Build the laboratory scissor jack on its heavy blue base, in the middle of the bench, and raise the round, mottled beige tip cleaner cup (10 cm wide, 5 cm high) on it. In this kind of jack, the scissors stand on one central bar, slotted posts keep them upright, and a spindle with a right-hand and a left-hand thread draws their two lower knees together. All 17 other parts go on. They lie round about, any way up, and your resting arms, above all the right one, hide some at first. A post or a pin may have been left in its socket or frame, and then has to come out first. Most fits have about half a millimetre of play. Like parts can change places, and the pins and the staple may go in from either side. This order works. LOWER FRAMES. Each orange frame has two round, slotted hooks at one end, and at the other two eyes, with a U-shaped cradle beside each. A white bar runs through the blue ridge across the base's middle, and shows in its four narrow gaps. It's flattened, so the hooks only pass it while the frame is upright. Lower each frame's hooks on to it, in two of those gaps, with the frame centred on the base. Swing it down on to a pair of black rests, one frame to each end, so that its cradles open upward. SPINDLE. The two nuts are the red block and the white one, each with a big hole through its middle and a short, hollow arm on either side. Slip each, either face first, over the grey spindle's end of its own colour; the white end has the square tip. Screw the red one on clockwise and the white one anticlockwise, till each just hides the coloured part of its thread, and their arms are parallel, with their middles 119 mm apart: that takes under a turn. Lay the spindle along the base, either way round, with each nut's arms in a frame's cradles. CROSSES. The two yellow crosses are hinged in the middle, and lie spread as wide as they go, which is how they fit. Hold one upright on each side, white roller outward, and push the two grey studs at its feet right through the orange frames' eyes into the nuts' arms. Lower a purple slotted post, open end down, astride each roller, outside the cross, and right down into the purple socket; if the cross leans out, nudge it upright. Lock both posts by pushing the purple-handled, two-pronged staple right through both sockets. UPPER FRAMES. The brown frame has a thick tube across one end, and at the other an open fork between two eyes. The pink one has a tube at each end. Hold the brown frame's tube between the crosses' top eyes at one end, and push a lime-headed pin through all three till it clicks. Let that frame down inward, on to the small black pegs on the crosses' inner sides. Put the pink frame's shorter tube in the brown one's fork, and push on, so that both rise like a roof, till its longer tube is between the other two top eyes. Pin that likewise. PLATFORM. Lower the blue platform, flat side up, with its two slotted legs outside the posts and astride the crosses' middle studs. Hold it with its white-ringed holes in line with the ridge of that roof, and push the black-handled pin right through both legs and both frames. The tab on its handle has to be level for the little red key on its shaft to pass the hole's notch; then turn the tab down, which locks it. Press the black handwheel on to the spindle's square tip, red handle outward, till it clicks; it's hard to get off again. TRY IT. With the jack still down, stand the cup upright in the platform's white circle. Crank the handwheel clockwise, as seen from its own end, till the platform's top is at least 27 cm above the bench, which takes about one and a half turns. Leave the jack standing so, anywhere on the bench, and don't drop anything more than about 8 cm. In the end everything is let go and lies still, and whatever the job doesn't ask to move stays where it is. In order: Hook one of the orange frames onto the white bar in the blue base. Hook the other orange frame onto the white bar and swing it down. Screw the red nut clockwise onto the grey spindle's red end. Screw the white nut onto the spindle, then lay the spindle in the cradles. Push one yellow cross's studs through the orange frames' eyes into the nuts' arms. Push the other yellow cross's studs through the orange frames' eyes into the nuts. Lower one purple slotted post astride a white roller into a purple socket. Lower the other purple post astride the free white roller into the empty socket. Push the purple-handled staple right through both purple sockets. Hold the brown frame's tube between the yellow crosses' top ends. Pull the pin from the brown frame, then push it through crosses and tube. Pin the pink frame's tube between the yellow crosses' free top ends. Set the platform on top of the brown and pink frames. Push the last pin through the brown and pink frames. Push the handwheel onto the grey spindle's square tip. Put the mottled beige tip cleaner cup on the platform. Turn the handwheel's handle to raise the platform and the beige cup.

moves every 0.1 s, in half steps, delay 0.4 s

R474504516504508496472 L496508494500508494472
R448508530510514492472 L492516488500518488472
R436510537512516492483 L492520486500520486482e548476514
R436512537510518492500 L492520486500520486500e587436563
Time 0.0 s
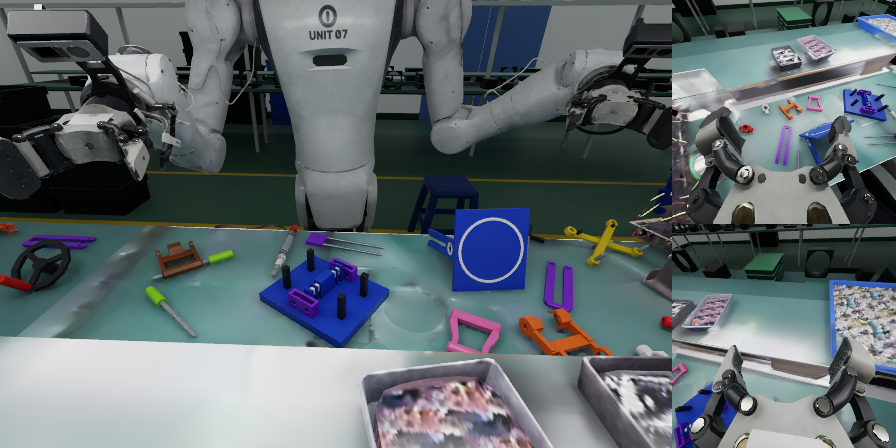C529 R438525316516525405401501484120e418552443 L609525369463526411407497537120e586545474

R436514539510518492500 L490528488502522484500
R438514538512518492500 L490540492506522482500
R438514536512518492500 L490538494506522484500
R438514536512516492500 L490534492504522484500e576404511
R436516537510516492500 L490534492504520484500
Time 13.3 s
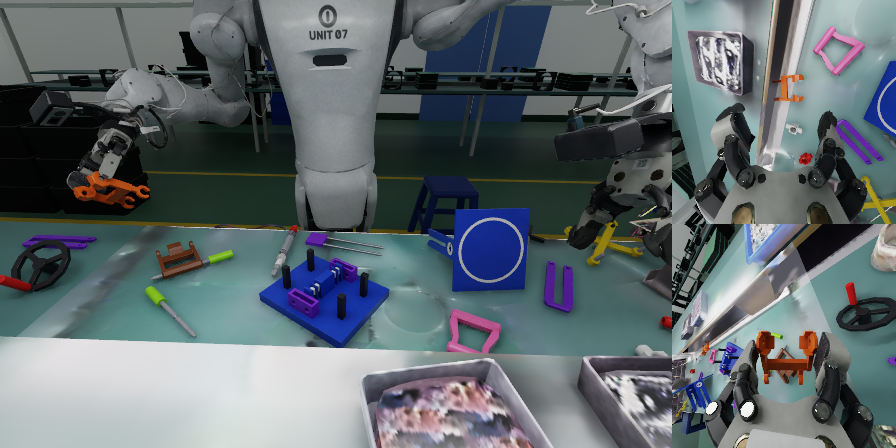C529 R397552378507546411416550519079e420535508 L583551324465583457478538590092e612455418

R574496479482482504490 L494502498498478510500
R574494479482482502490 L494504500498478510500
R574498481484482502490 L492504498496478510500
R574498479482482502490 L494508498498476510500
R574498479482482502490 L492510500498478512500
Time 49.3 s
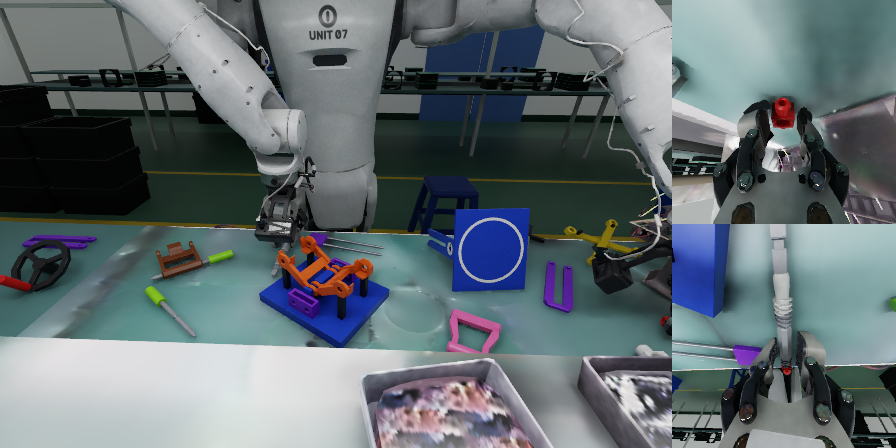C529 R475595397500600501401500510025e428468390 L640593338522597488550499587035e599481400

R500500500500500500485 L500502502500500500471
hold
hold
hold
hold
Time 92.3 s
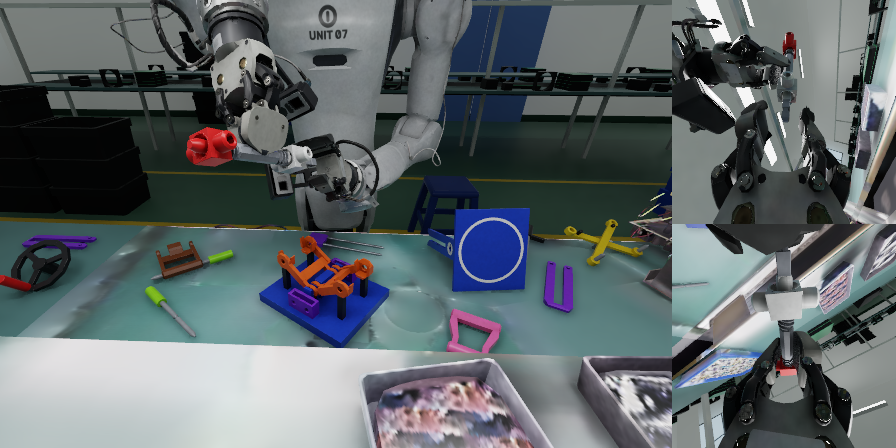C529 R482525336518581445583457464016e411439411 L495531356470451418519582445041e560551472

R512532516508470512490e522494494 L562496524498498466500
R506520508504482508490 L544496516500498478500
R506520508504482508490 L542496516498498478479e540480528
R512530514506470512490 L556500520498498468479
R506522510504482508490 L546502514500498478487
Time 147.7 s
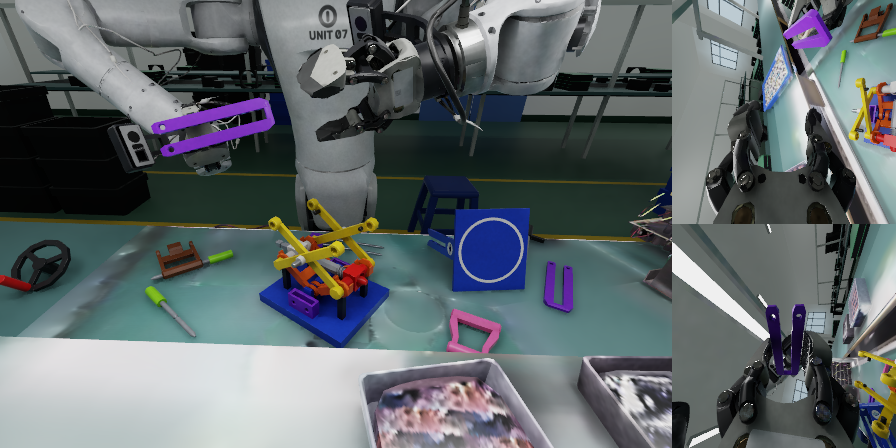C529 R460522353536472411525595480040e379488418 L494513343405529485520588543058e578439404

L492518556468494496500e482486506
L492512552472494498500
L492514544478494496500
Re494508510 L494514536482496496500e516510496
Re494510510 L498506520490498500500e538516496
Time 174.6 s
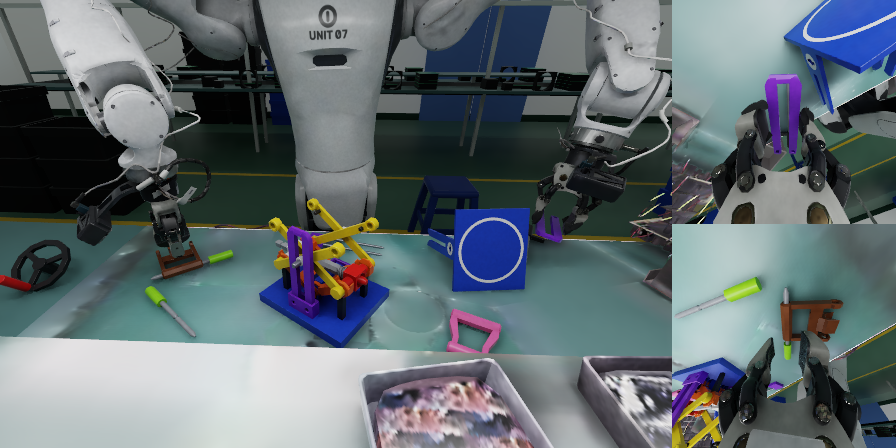C529 R427583375497600504443495582034e394458408 L603573387469593481417483554040e618446437

L438490542492500520490
L462494526494500512490e508502524
L460494518494500512490e510506524
L442490516488502516490
L430490521488502518490
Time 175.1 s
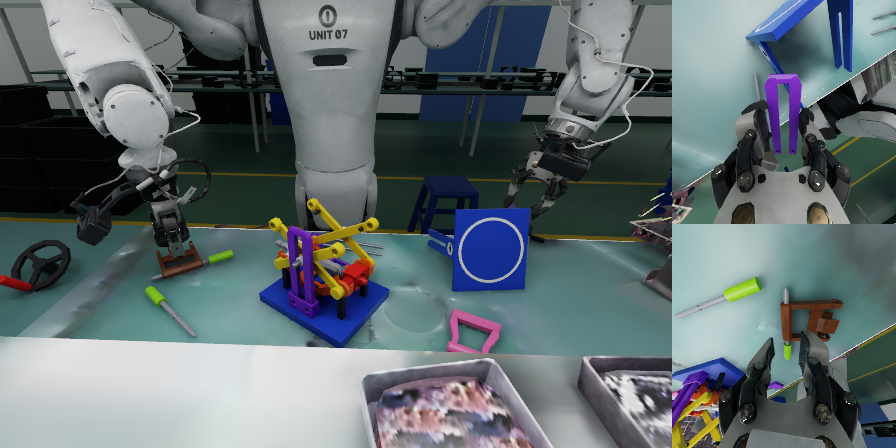C529 R427583375497600504443495582034e394458408 L591571397456586475421475556040e619444444

L458494514494500510490
L456492508492500510490
L440490504486502514490
L424488509486502518490
L454492504492500510490
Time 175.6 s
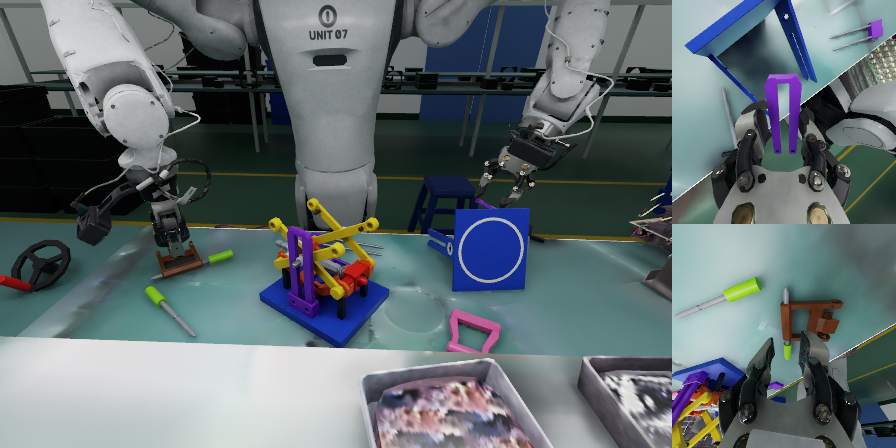C529 R427583375497600504443495582034e394458408 L579569401446578470424470558040e621446449

L454490500492500510490
L440486494486500512490
L426482497484500516490
L454488498490500510490
L456488496490500510490
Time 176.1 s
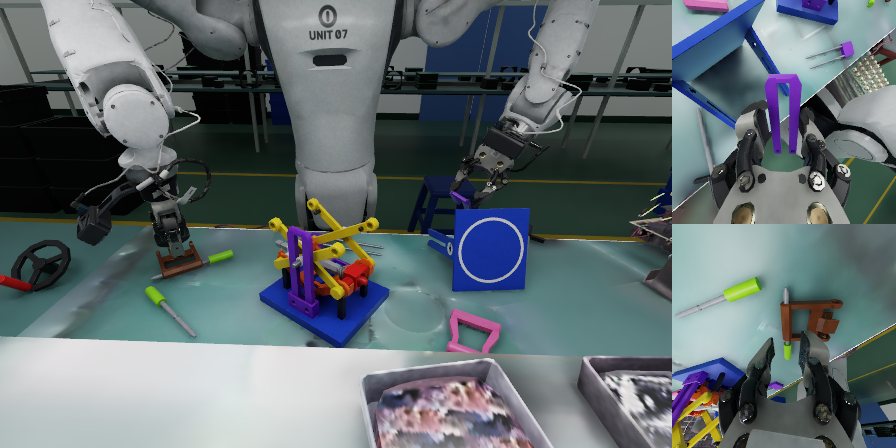C529 R427583375497600504443495582034e394458408 L566567402438569462428469562040e623450451

L444484488484500510490
L428480489484500514490
L454486492490500510490
L458484488490500508490
L446478480484498510490
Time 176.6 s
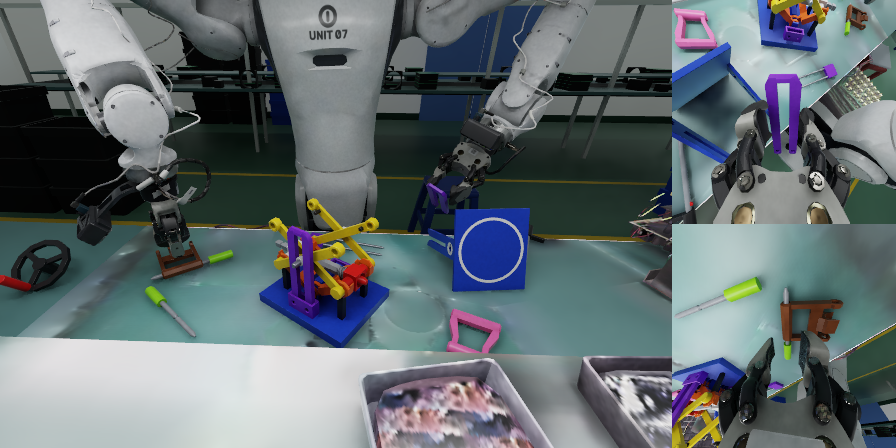C529 R427583375497600504443495582034e394458408 L551563400432557454431471566040e627458452

L432472479480498514490
L458482488488498508490
L462480484488498508490
L450474476482498510490
L438468470480496512490
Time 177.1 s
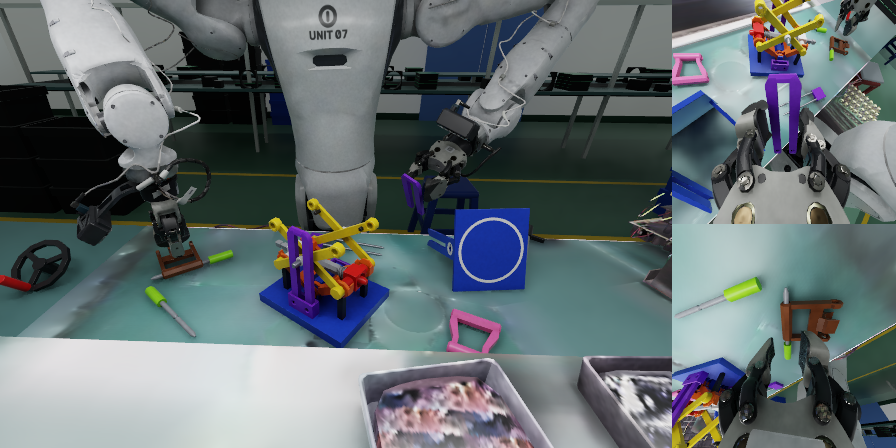C529 R427583375497600504443495582034e394458408 L537558396427543447433474570040e630471456

L462478480488498508490
L466472476486496508490
L458468468480494508490
L448460464478494512490
L446454454474490512490
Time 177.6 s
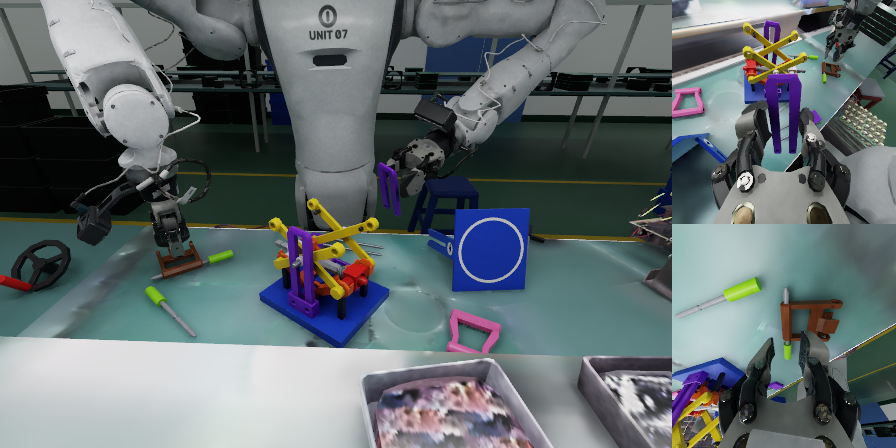C529 R427583375497600504443495582034e394458408 L525552391426531440434478571040e630489460

L444446446468488512490
L450440444468486512490
L460442442470484512490
L472446444468482512490
L482452446470480510490
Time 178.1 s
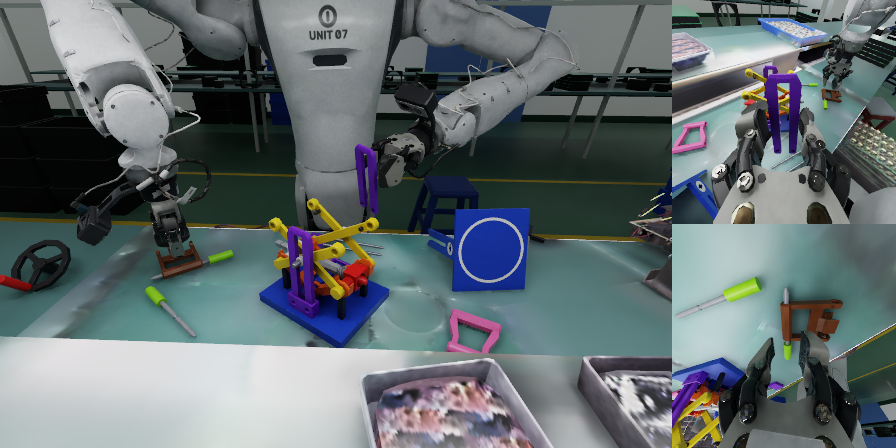C529 R427583375497600504443495582034e394458408 L512541381428509431430489571040e624510462

L490484466482488506490
L496510486494496502490e478524508
L500522494e486514512
L502518496
L502516496498498500490
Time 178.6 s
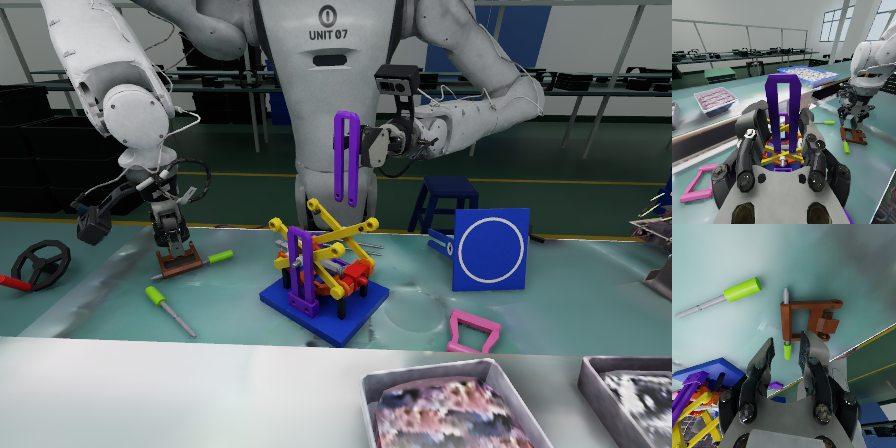C529 R427583375497600504443495582034e394458408 L505529369440483422421499561040e612529461

L502516496
L502520496
L500514498
L500508500
L500504500
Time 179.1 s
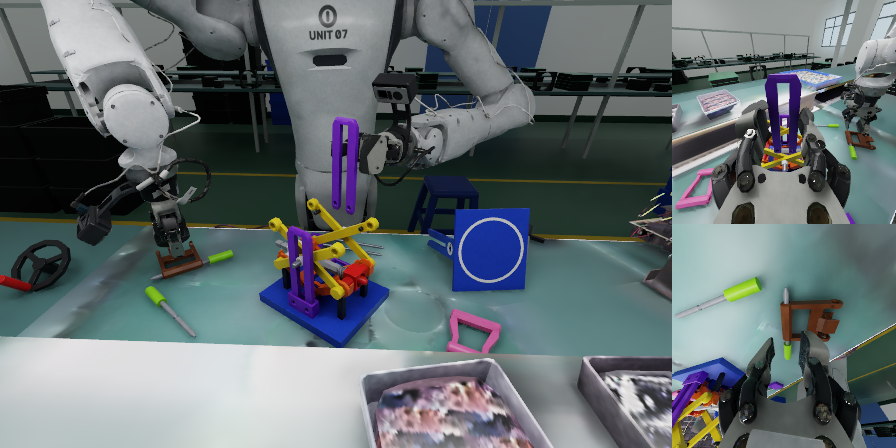C529 R427583375497600504443495582034e394458408 L505532368441482422420500560040e609532462

L500504500
L500504500
L500504500
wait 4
L502508504500500498490
L506516508500500496490
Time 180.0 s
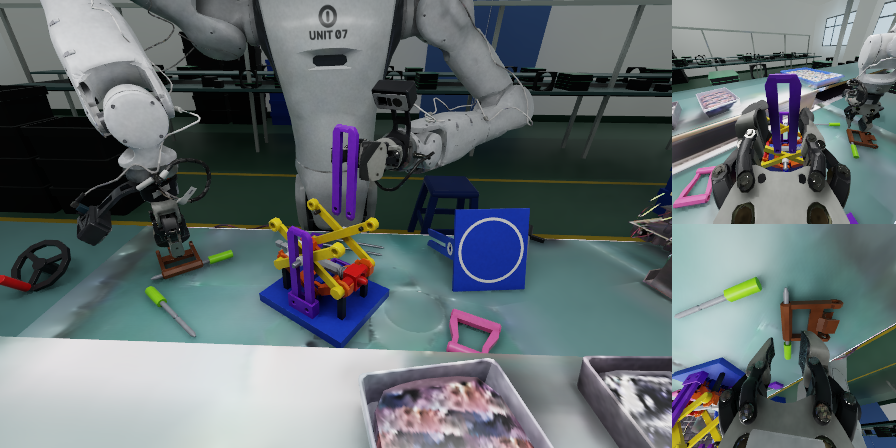C529 R427583375497600504443495582034e394458408 L505534367441483421420500560040e608532462

L506514506
L502508502
L502530500
L502556500
L502544500
L500538498
L500540496
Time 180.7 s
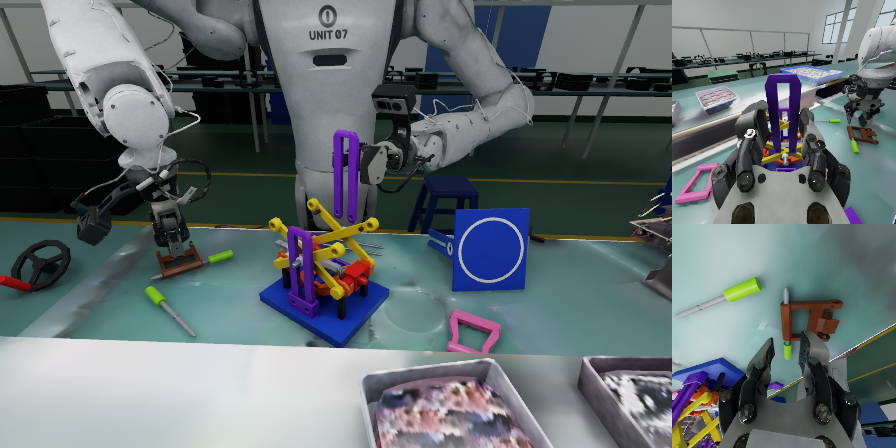C529 R427583375497600504443495582034e394458408 L506538368440483422420502560040e608532463

L500544496
L500524498
L500518498
L500518496
L500520496
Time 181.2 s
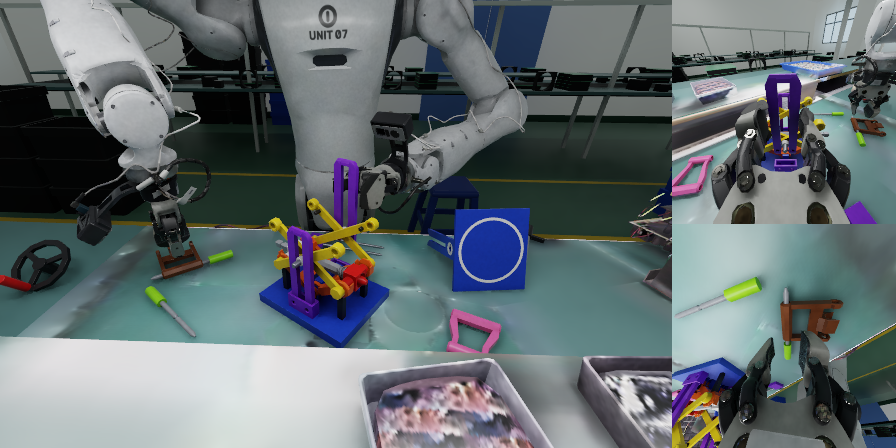C529 R427583375497600504443495582034e394458408 L506549368440484422420502560040e606535463

L500514496
L500512498
L500512498e490508508
L500512496e490508508
L502514496
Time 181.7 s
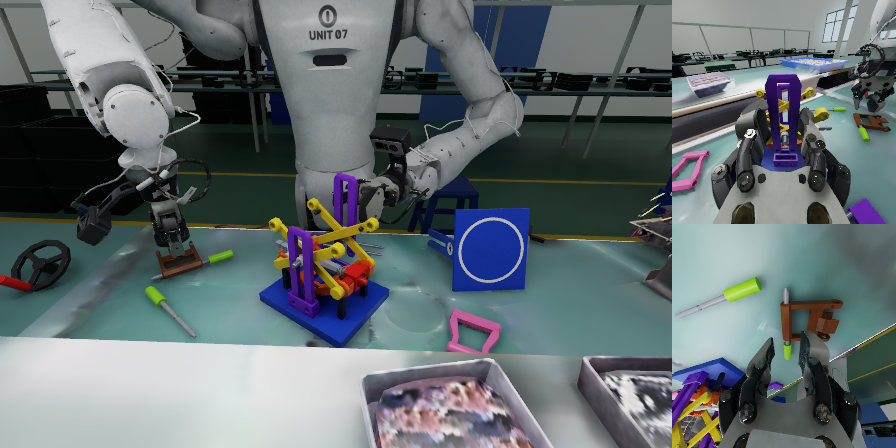C529 R427583375497600504443495582034e394458408 L506554368440484421420502560040e604536463

L502508498
hold
hold
hold
hold
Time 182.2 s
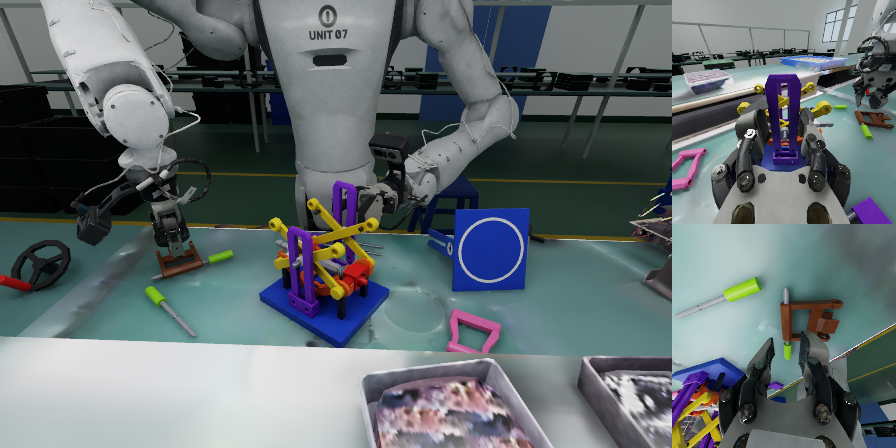C529 R427583375497600504443495582034e394458408 L506557368440484422420502560040e602538464

L500506498
L498510498
L498512500
L500512500
L500512500
L498512498
L498512498
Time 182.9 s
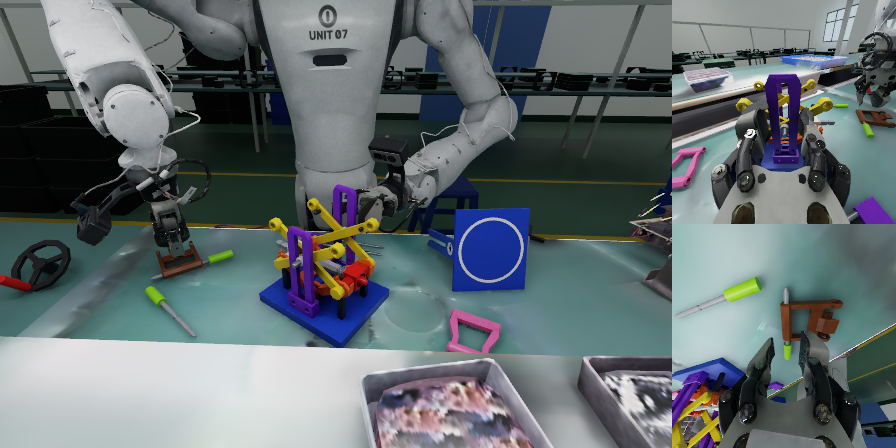C529 R427583375497600504443495582034e394458408 L506558368440484421420502560040e601538464

L500514500
L500514500
L500512498
L500512498
L500512498
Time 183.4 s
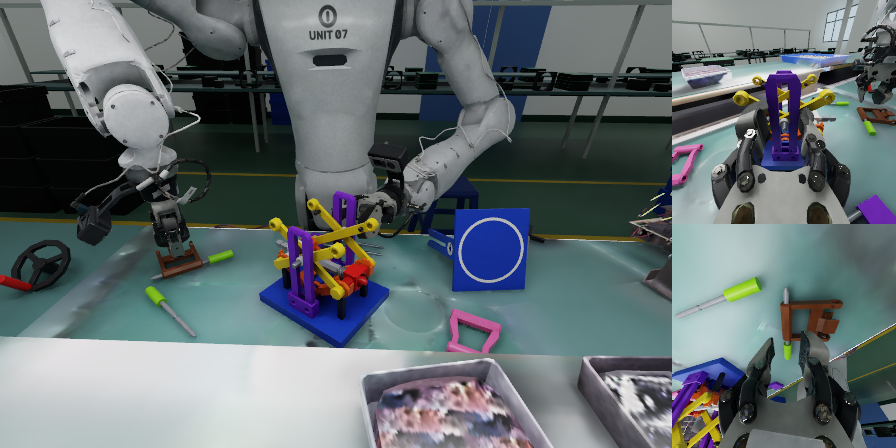C529 R427583375497600504443495582034e394458408 L505561368440484421420502560040e600539464

L500514498
L500514498
L500508498
hold
hold
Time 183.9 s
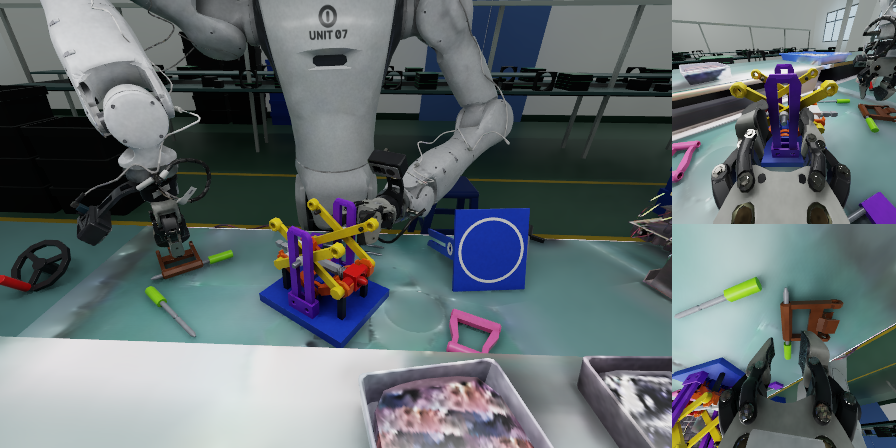C529 R427583375497600504443495582034e394458408 L505565368440484421420502560040e599540464

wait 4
L500502500502502498514
L500502500502502498513
L502502500500500500510
hold
hold
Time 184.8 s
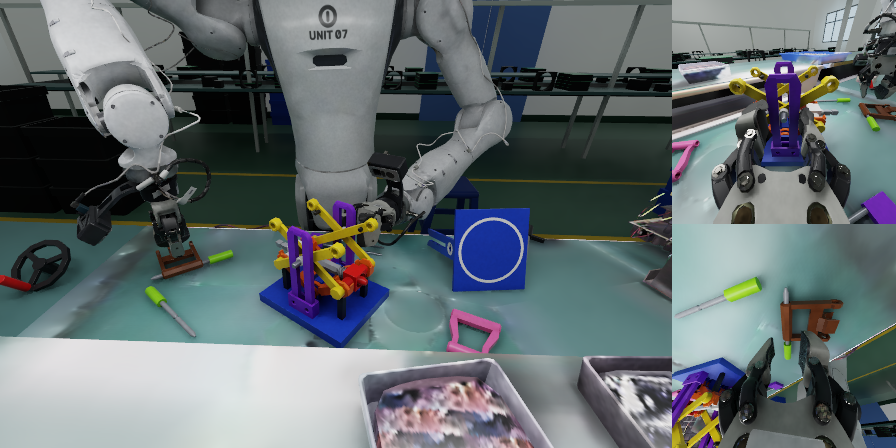C529 R427583375497600504443495582034e394458408 L505565368440484422421502561040e598540464

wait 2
L512502516
L524506534
L528506548504504490507
L526500554506508482507
L506494542508512476505
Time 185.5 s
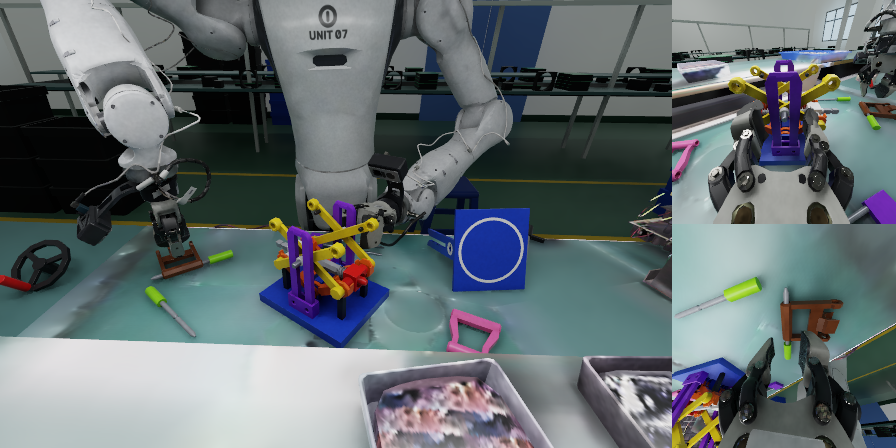C529 R427583375497600504443495582034e394458408 L506565369440484422421502561051e600538464

L488494528510516470500
L480488520508518470500
L482488518508518470500
L482490520508518470500
L480490520508518470500
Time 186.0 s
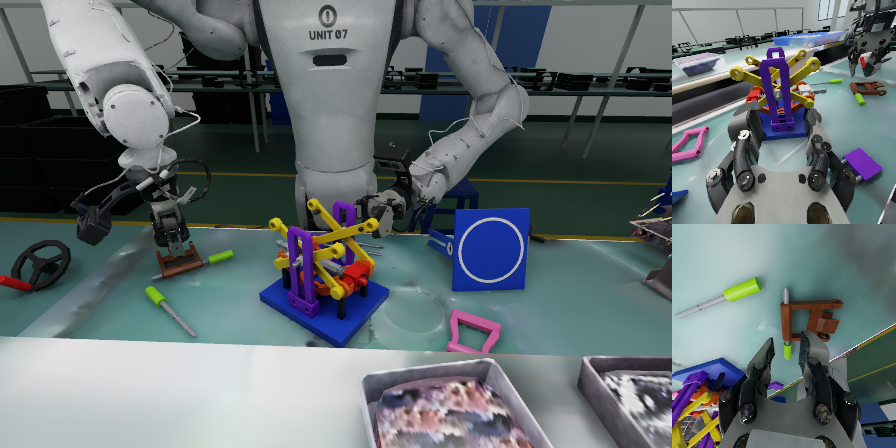C529 R427583375497600504443495582034e394458408 L510567379432501426427511567057e610530467

L480492518508516470500e512486486
L480492518508518470500e506492486
L482492516508518470500
L484492514506516470500
L482494516506516470500
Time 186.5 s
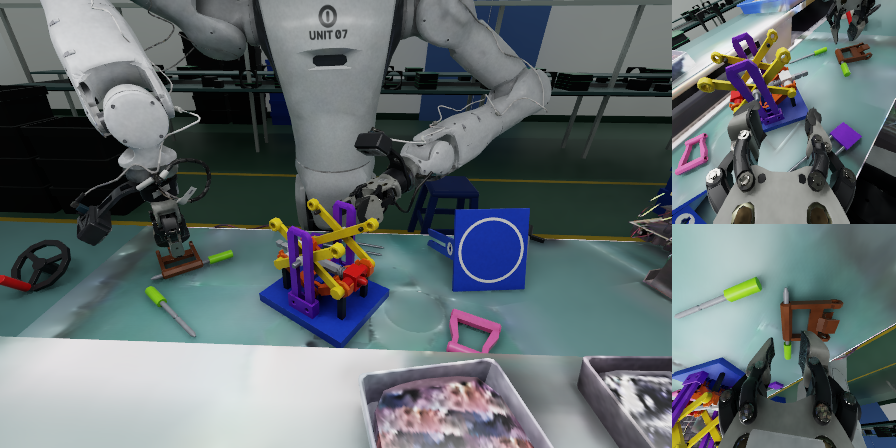C529 R427583375497600504443495582034e394458408 L505567385426529439443523579058e616523461

L478498516508518470500
L478498516508518472500
L478498514508516472500
L478500516508516470500
L476500514508518472500
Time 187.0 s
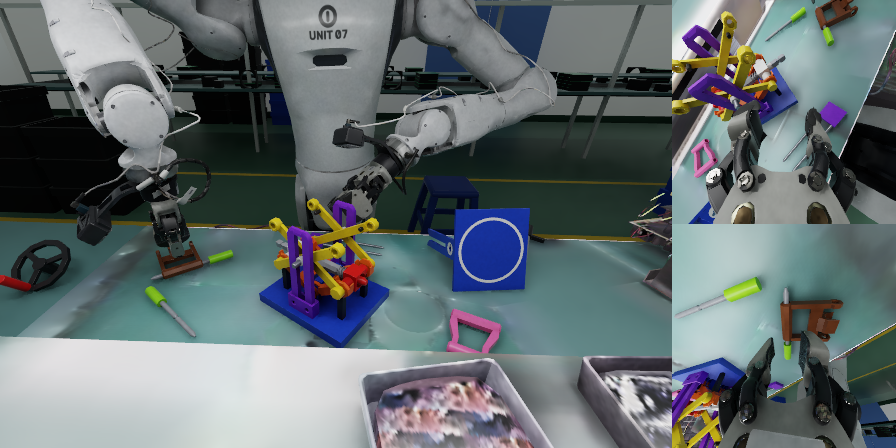C529 R427583375497600504443495582034e394458408 L502569390431556454464528589058e615525455

L476504514508518472500
L480508512508516470500
L478510514508518470500
L478512514508518472500
L480514514508516472500
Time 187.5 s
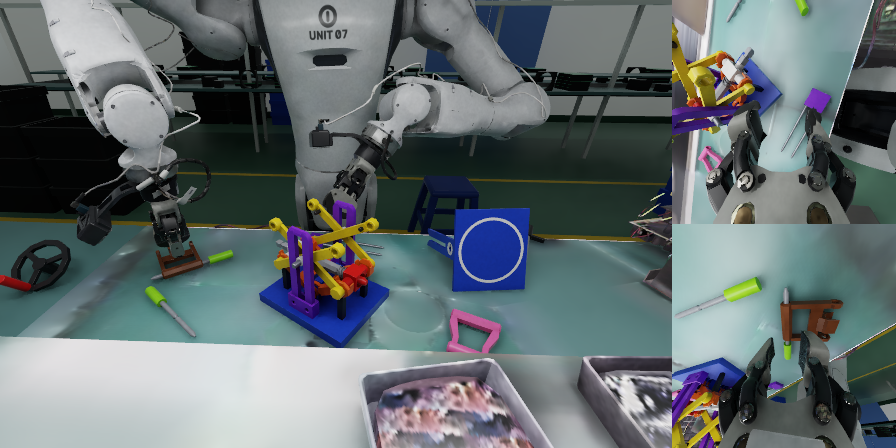C529 R427583375497600504443495582034e394458408 L498571395444578470486527595058e605532442

L480516514510516470500
L480518514510518470500e451440376
L482518508508518468500e453404356
L492518500502516466500
L490516500502514472500
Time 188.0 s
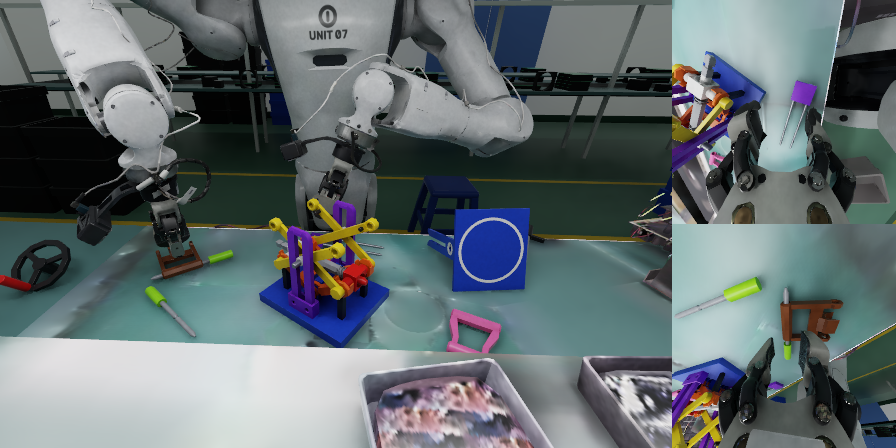C529 R427583375497600504443495582034e394458408 L494575401465593486508517598058e590533425

L492514502504512480500
L494512498502508484500e458456460
L496512500500506486500e464460468
L494510498500506488500
L494510502502506490500
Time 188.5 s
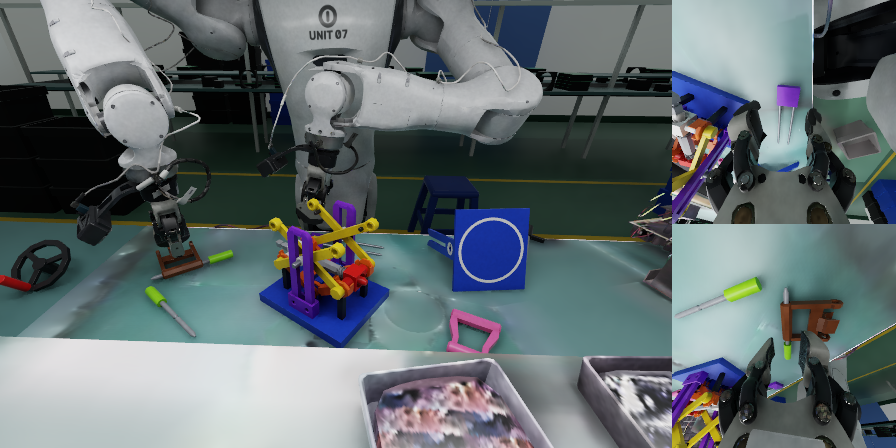C529 R427583375497600504443495582034e394458408 L490580405487599497524506597058e576519403

L494510502502506490500e468468478
L496510504504506490500e466458476
L498504494500504494500
L500502494
hold
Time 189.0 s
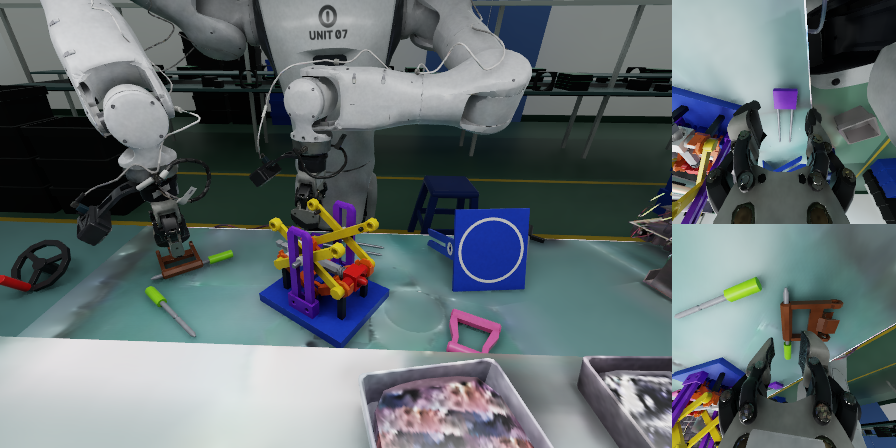C529 R427583375497600504443495582034e394458408 L489583407497600501529500596058e568513397

hold
L500518498498498500500
L500532498498496500500
L500536502e490486494
L500522502502496500500e488470486
L504514494
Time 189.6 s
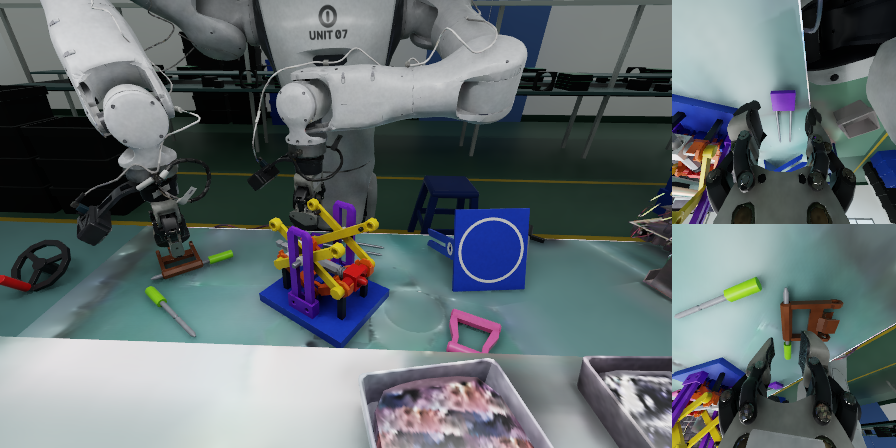C529 R427583375497600504443495582034e394458408 L489584406500600500530500595058e565508394

L502516494
L500518498e486476490
L500516500e482470488
L502512492
L500512496
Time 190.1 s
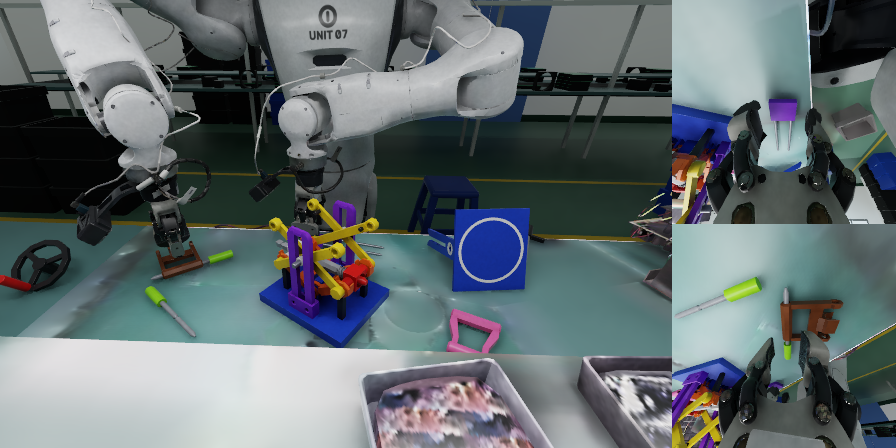C529 R427583375497600504443495582034e394458408 L489590406500600501528499596058e563506393

L500510500
L500508500498500500491e486480494
L498508500500500500491e484474492
L500504494498502500494
L502502496
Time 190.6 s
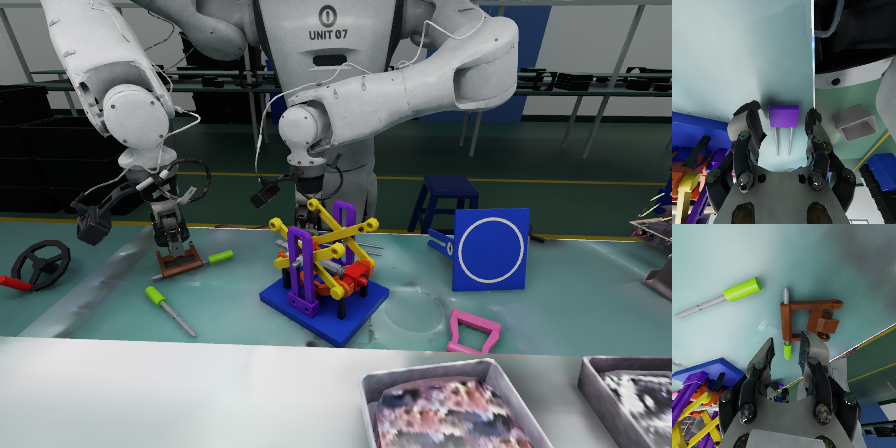C529 R427583375497600504443495582034e394458408 L489594406500600501528499596058e561503392

hold
hold
hold
hold
L500500498500500500460
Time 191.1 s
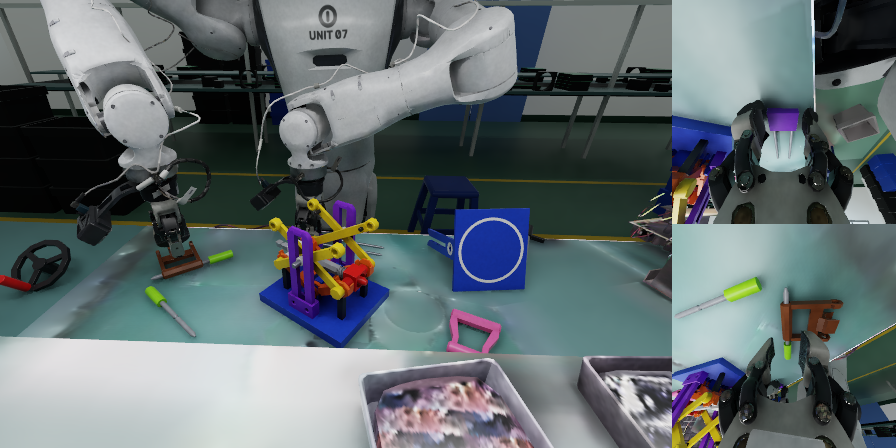C529 R427583375497600504443495582034e394458408 L489595406500600501528499596049e559500391

L500500498500500500460
L500500498500500500460
L500500500500500500460
L500500500500500500460
hold
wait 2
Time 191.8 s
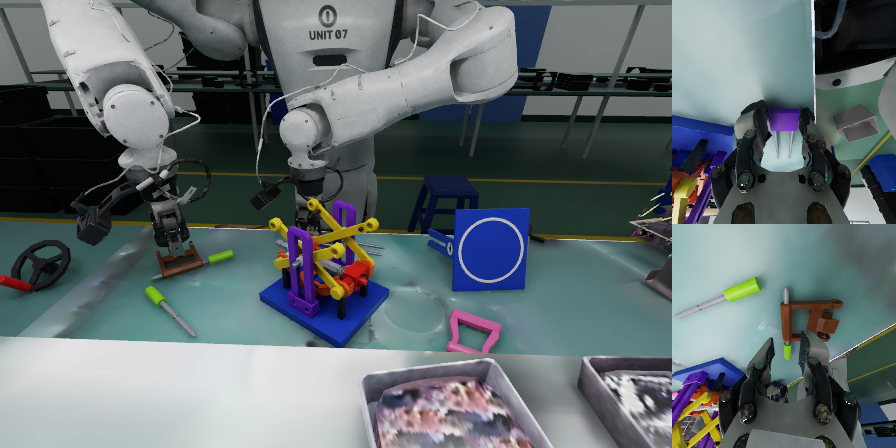C529 R427583375497600504443495582034e394458408 L489595406500600501528499596041e560499391

hold
L506464500500506500490
L512430500500512500490
L520450500500524500490
L532486502500534500490
L540502504500538500490e520466496
L540502504500538500490e522466496
L542502502498538498490
L542502504500538498490
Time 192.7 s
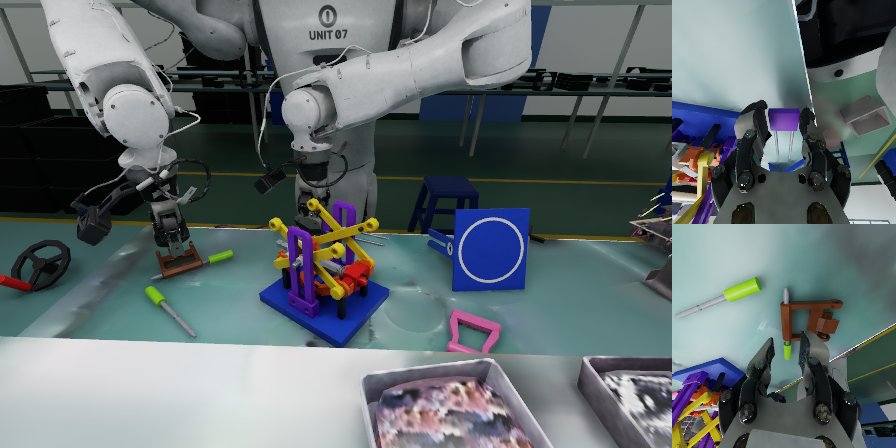C529 R427583375497600504443495582034e394458408 L494586406500600501544499590041e564493390

L544502504500538500490
L544500502500536500490
L546500506500536498490
L544500506500538498490e542496510
L546500506502538500490e544494512
